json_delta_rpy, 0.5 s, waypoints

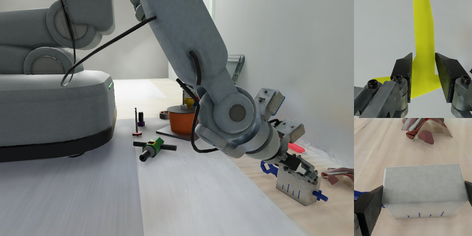R 491 -519 61, 76 18 -62, 24 -97 0, 83. L 391 151 539, 60 -80 -6, -47 -28 -84, 25. Camera 107 -903 331, 21 94 -27, 98 -22 0

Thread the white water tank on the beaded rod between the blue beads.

{"right": {"position": {"x": 0.6, "y": 0.0, "z": 0.4}, "rotation": {"roll": 0.0, "pitch": -0.1, "yaw": 0.0}, "grip": 0.42}, "left": {"position": {"x": 9.6, "y": -48.0, "z": 14.8}, "rotation": {"roll": 25.0, "pitch": -9.5, "yaw": -20.4}, "grip": 0.00}}
